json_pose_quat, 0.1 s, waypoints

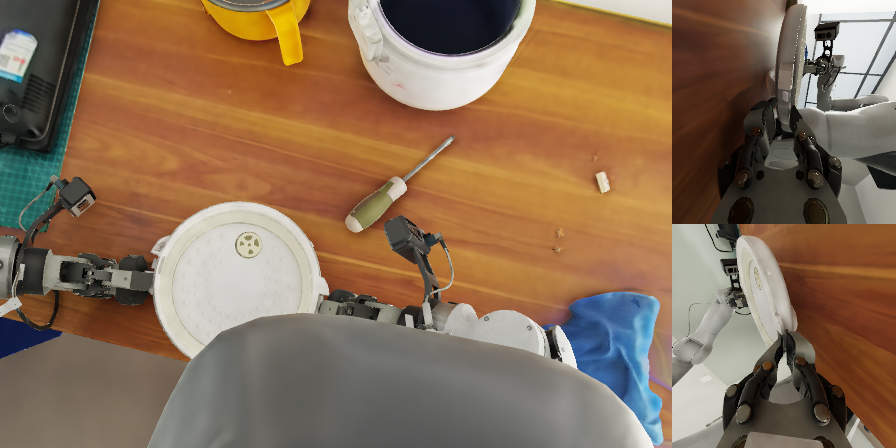R 245 49 63, 5 87 -50, -2 -50 -87, 3. L 231 277 54, 15 -97 -21, 3 -20 98, 15. Camera 177 20 1048, 17 4 -98, 22 -98 0
{"right": {"position": [0.245, 0.049, 0.063], "rotation": [0.501, -0.865, 0.019, -0.016], "gripper": 0.003}, "left": {"position": [0.231, 0.277, 0.054], "rotation": [0.628, 0.774, 0.058, 0.047], "gripper": 0.015}}

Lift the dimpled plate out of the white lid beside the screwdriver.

{"right": {"position": [0.243, 0.053, 0.063], "rotation": [0.498, -0.867, 0.019, -0.015], "gripper": 0.000}, "left": {"position": [0.230, 0.275, 0.054], "rotation": [0.627, 0.775, 0.057, 0.047], "gripper": 0.000}}
